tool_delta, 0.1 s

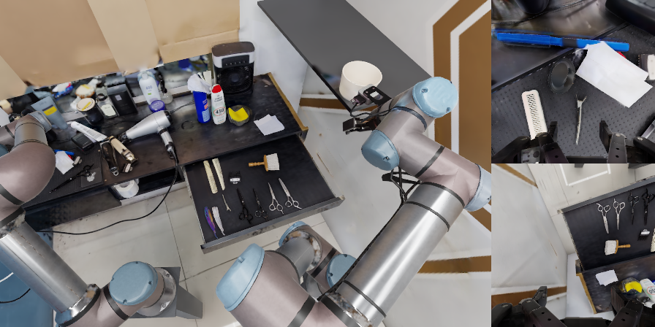R 356 626 522, -2 88 47, -100 -2 -2, 87. L -892 986 590, 2 100 -3, 99 -3 -13, 60. Camera 1035, 1 84 54, 100 -1 0

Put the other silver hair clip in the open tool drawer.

R500500500500500500501 L500505500500500502501
